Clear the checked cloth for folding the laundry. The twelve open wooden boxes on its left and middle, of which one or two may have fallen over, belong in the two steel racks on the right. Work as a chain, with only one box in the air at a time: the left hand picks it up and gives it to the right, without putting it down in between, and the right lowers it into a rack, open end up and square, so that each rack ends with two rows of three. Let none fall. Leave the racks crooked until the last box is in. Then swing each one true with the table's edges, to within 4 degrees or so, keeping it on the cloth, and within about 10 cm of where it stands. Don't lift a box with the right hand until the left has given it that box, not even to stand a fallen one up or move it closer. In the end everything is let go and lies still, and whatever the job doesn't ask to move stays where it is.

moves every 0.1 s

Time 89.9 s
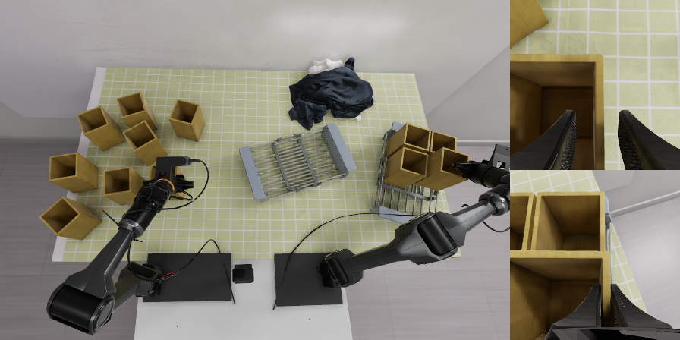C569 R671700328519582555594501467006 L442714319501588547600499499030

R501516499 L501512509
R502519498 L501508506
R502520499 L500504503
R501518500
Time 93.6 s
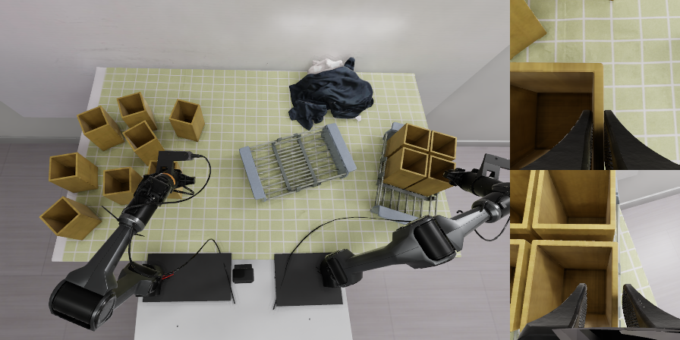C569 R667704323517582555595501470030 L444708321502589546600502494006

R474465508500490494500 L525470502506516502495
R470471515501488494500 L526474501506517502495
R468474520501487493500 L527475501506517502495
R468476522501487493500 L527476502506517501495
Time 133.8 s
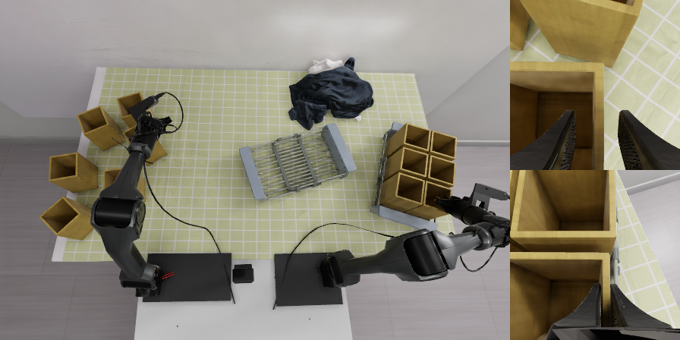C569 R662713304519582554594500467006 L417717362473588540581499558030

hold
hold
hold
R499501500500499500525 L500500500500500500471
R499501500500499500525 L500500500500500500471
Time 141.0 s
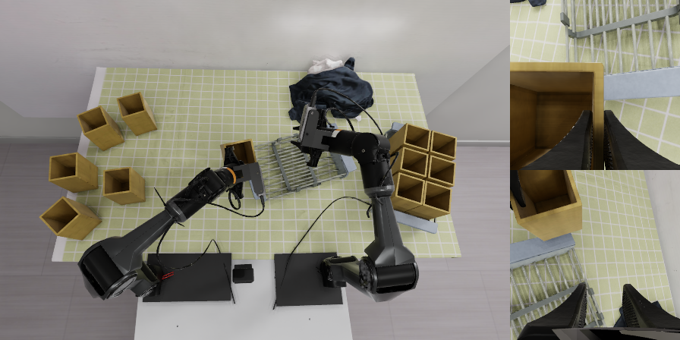C569 R534671337446570547515452587030 L497694324532582547520543412006

R474503482502491499500 L524486491505512499495
R477501485502492500500 L523487491504511499495
R486500491502495500500 L518487494504508498495
R489501495503497500500 L515487495503507498495
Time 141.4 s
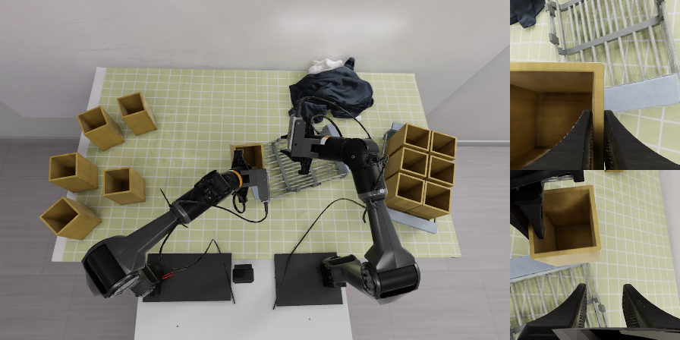C569 R526673331442571541505453588030 L503693321536582545509545411006

R489502498503498500500 L514487496503507498495
R490502499503499500500 L514487496503507498495
R492502500 L513488496503506498495
R493502501502499500500 L512488496503505498495
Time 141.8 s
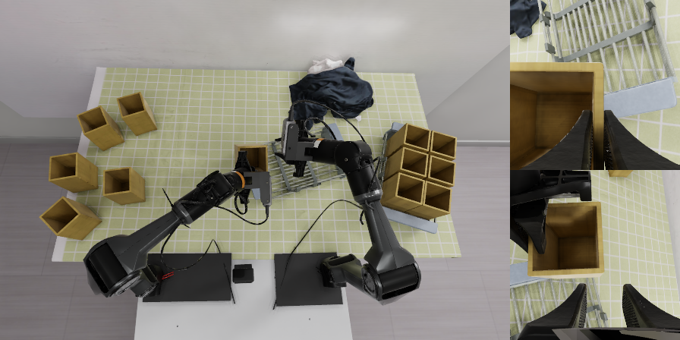C569 R522675330441570540502452588030 L505693320537582543503546411006

R494502501 L512488496503505498495
R494502501 L512488496503505497495
R493503501502499500500 L511487497503505497495
R496501502 L510487498502504497495
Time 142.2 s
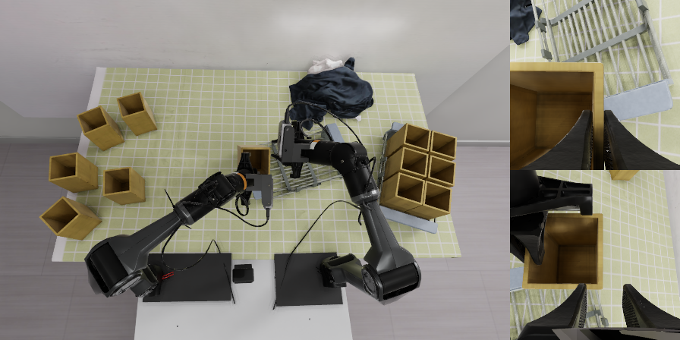C569 R520676330441570540501451587030 L507693319538582543500546411006

R499500503 L509487499502503497495
R500500503 L508487499502502497495
R500500503 L507488500502501497495
R500499503 L506488500502501497495
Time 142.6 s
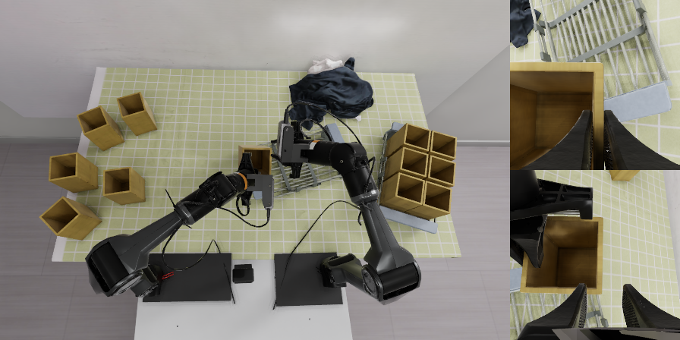C569 R520676330440570540501451587030 L508693319539582542499546411006

R500499503 L506488500502501497495
R500500502 L505489500502501497495
L503493500
L502496500
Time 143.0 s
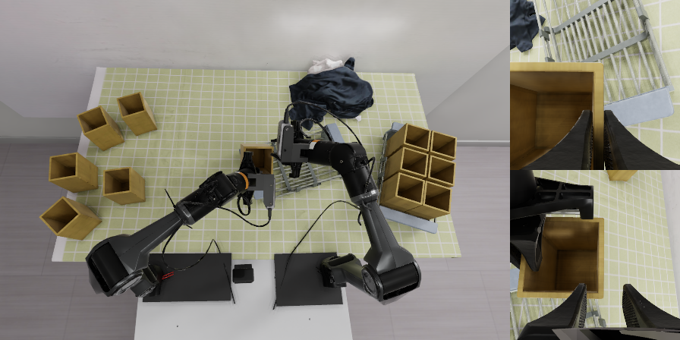C569 R520676330440569541501450587030 L509691319540581543499547412006

L501496500
L501497500
L501497500
L501497500
L501498500
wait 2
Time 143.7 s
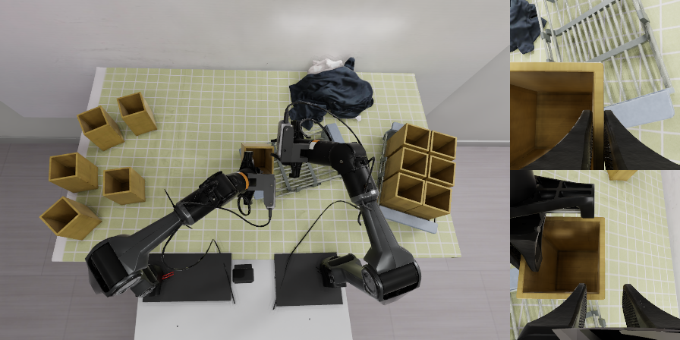C569 R520676330441569541501450587030 L509690319541580543499548412006

hold
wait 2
R491504502
R481508504499501501500
R484508504
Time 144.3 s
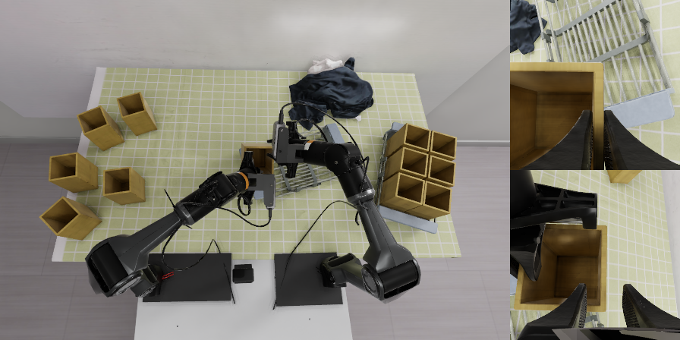C569 R516677331440569541500450586030 L509690319541580543499548412006

R486510507
R488511507
R487511508
R489510507
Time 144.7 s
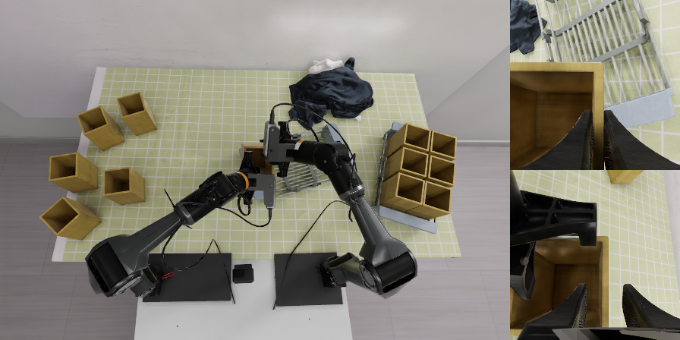C569 R512681332440569540501450587030 L509690319541580543499548412006

R491508506
R493506505
R494506504
R494506504
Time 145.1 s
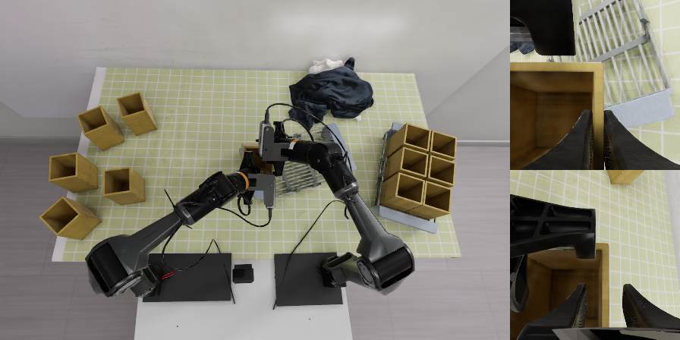C569 R509683334440569541501450587030 L509690319541580543499548412006

R496505503
R496504503
R496504503
R497503503
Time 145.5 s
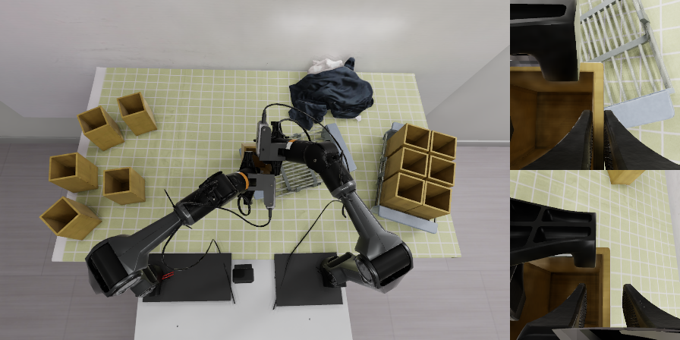C569 R508684334440569541501450587030 L509690319541580543499548412006

R498502502
hold
hold
hold
hold
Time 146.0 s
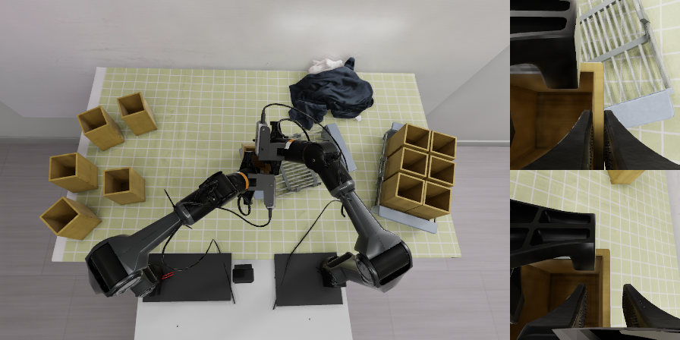C569 R508684335441569541501450587030 L509690319541580543499548412006

R500500501500500500470
R500500501500500500470
R500500500500500500485
R500499500500500500495
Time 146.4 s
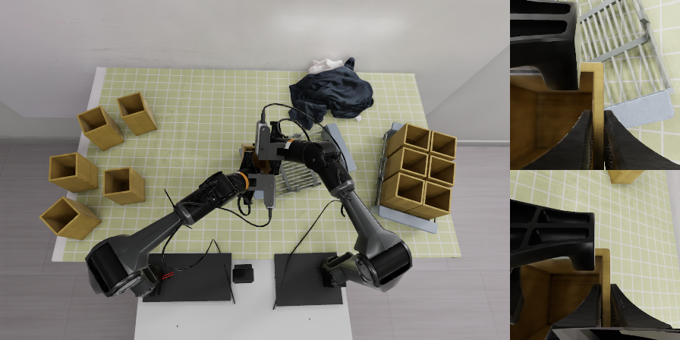C569 R508685335441570540501451587006 L509690319541580543499548412006

R500499500500500500495
R500499500500500500495
L500500500500500500525
L499500500500500500525
L499501500500500500517
R500496499 L498506499
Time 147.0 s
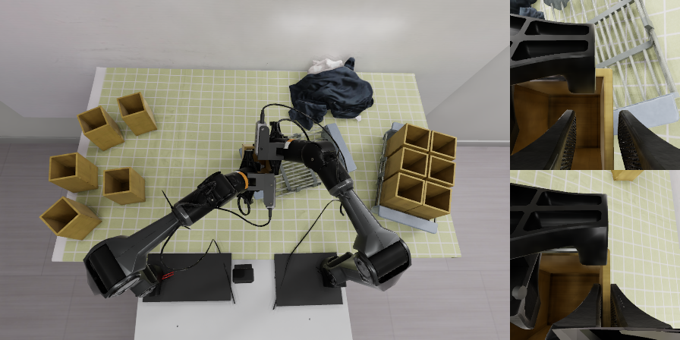C569 R508686335442571540501451587006 L510688319543578545499550413029

R500495499 L498508499498500503500
R500495499 L498508499498500503500
R500496499 L498507499498500502500
R503501502 L494499495
R506507506 L490491491
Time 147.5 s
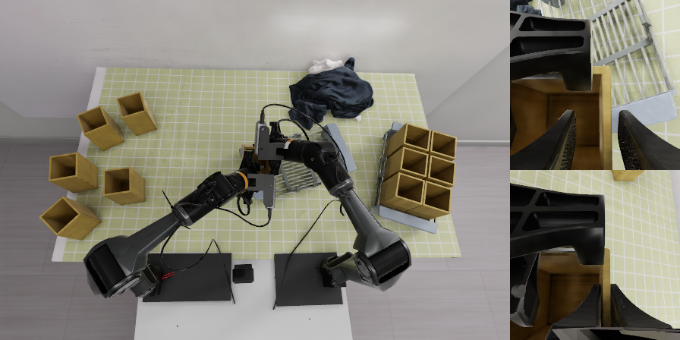C569 R508686335441571539501452588006 L509688318542579544499549413029

R511506512500503501495 L480484488498497500500
R515502519500507502495 L472476485498495498500
R512499518500507502495 L477481489498495498500
R511498518499510503495 L470491493496491498500
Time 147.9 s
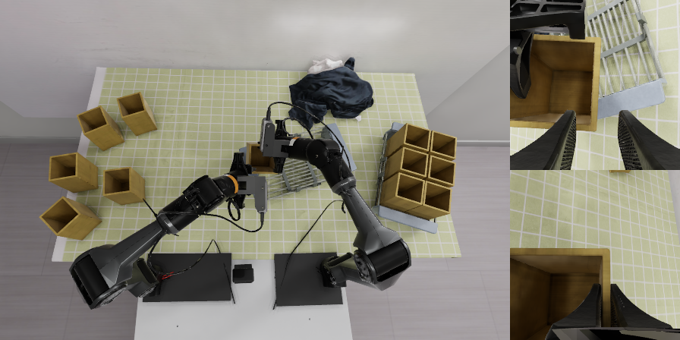C569 R512688338442571541505453588006 L502681314542579545502548413029

R510495519498512504495 L462498497495486497500
R509494519498512503495 L462501499494485496500
R511495519498513503495 L460501500494484495500
R513496518497515503495 L457503502494482495500
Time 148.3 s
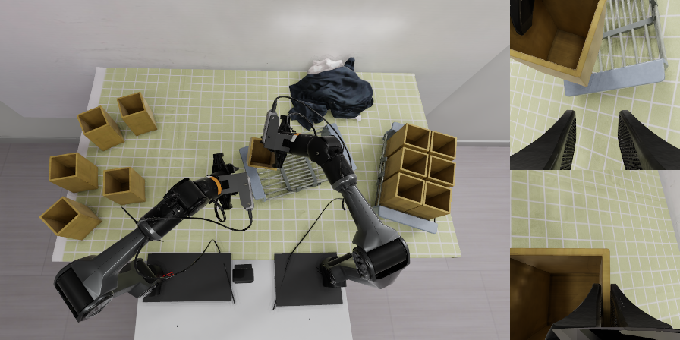C569 R514687342445571545517457589006 L490680314538579548518544412029

R511497515497513502495 L465504501495485495500
R511497514497513503495 L464505500495484495500
R512498514497514503495 L461506500494482494500
R510499513498512503495 L469505500495485495500
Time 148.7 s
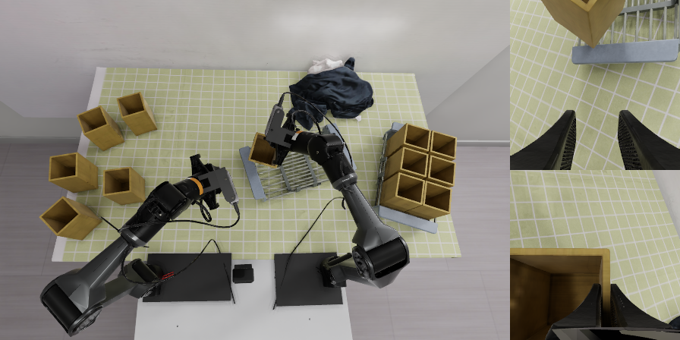C569 R516687344450572548530462588006 L478681314533579551537539415029

R510499513497513503495 L467506500495484495500
R511498514497514503495 L463507500494482494500
R509498512498512503495 L470507500495486495500
R510499511497513503495 L468507499495485495500
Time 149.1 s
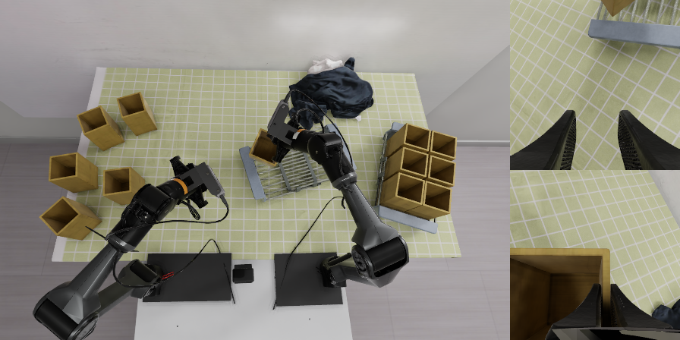C569 R519687346455573551542468585006 L467683314529580553553533422029

R511499511497514503495 L464508499495482494500
R509499511498511502495 L472507499496485495500
R509500510497512503495 L470508498495484495500
R509500510496514503495 L465510498495482495500
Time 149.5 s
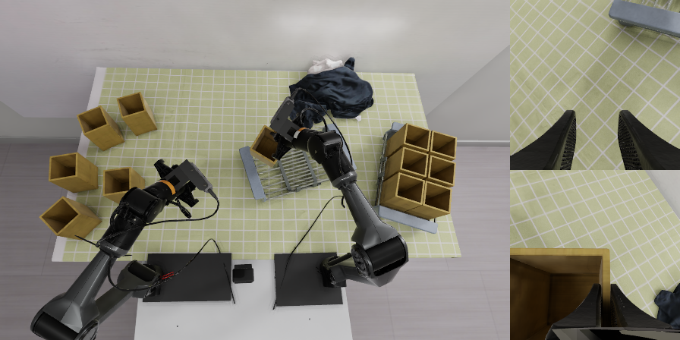C569 R521687347459575553552472581006 L459684314524580555565528429029

R511501510495517504495 L458511498494478494500
R512502509494517504495 L457512498494477493500
R512503508494517504495 L457512497494477493500
R511504507494516504495 L458513496494477493500
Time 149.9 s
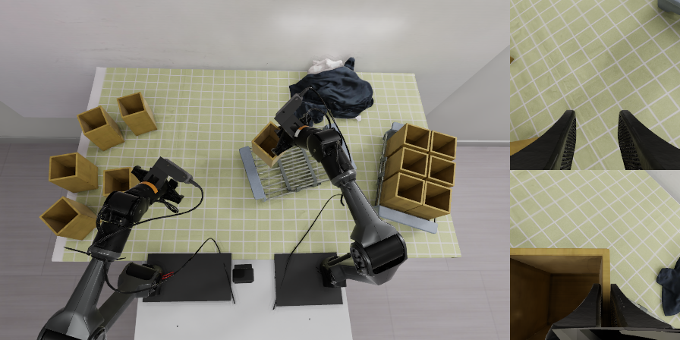C569 R525688349467577554570481569006 L442688313514582556584519450029

R511504507494517504495 L459513496495477493500
R510504506494517504495 L460514496495477493500
R510505506494517503495 L460514496495477493500
R509504506494517503495 L460514495495477493500
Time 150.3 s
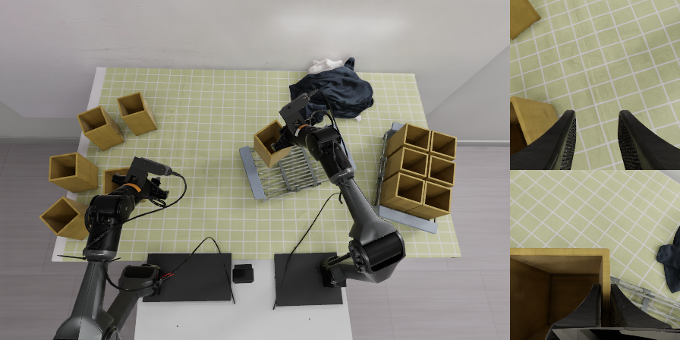C569 R528689350474580554583490555006 L429692312505584554596512473029

R509505506494517503495 L460515495495477492500
R509506505495517503495 L461515495496477492500
R506504504497511502495 L474512496497484494500
R505504504497510502495 L478513497497486495500
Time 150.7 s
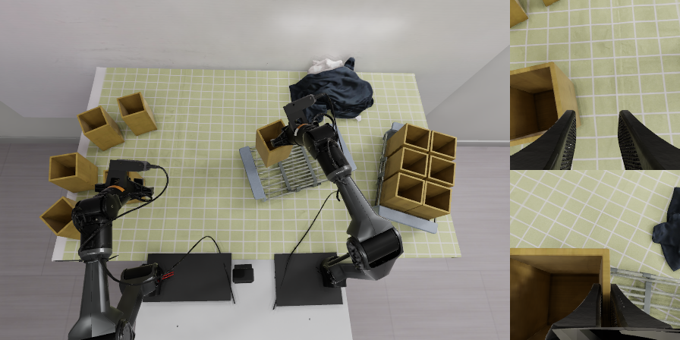C569 R530691351480583552591496541006 L418695310499585552600505495029

R505503504497509501495 L478514499497487496500
R505503504498509501495 L477514500497487495500
R504503504498507501495 L482511501498489496500
R503504504499505500495 L487512503499492497500
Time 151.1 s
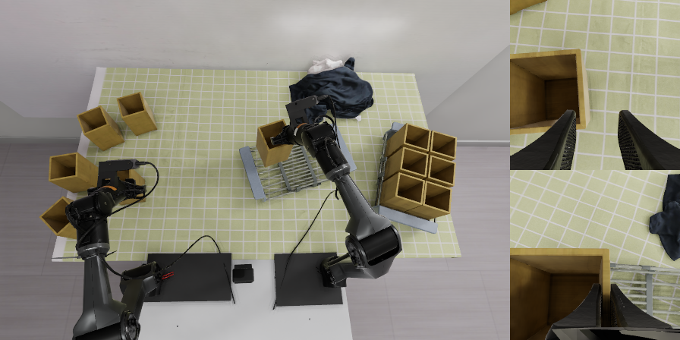C569 R531692351483584551594499533006 L411698309495587550600501507029

R502506504500504500495 L491512504499495498500
R502506504500503499495 L492512504499496498500
R502507504500503499495 L494511504499496498500
R502507504 L494511504500497498500
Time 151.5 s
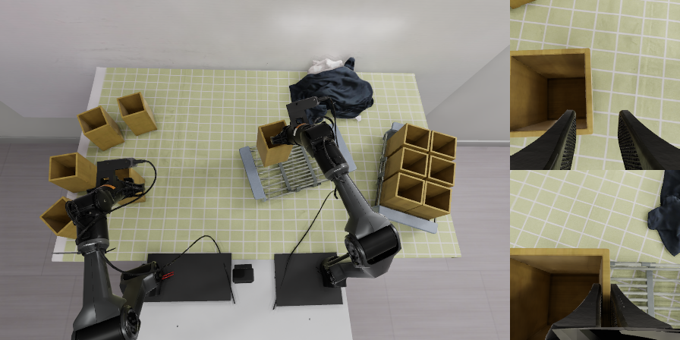C569 R531693351485585551595499530006 L409700310494587549599500511029

R502507504500502499495 L494511504500497498500
R501507504 L494511504500497499500
R501506504 L496509503
R501504504 L497506502
